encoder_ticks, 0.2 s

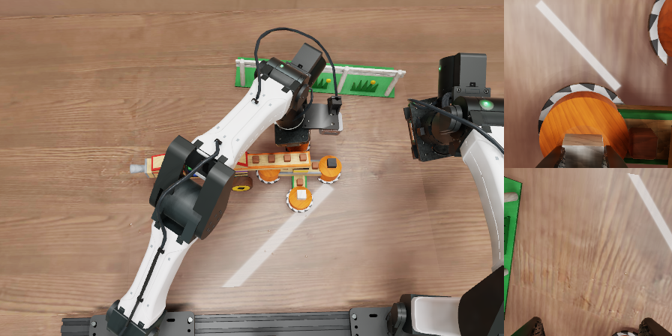R joints -5 87 73 -57 -2 76, 344 -277 167, 36 -3 -93, -92 -17 -35, 44. L joints -36 138 119 -64 11 55, 388 -68 55, -1 -26 -96, -100 2 0, 17. Camera 20 38 903, 33 -1 -94, -2 -100 0
1995,3039,2877,1400,2023,2912,44,1637,3613,3403,1321,2178,2669,17

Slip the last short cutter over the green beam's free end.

1995,3039,2877,1400,2023,2912,44,1638,3610,3403,1321,2174,2664,0
